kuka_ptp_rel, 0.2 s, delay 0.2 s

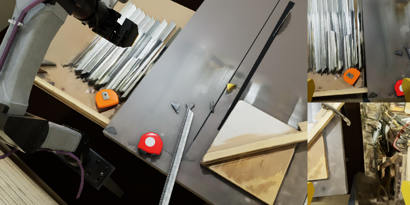R joints -14 77 97 -83 -5 -11, 275 -361 311, 47 -2 -88, -2 -100 1, 93. L joints 13 78 97 -82 6 12, 280 357 305, 46 0 -89, 0 -100 0, 93. Camera -15 14 817, 33 25 -91, 59 -80 -1

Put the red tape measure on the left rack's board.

L: PTP_REL {A1 -3.90, A2 -2.00, A3 -5.45, A4 1.01, A5 -2.05, A6 -4.88}
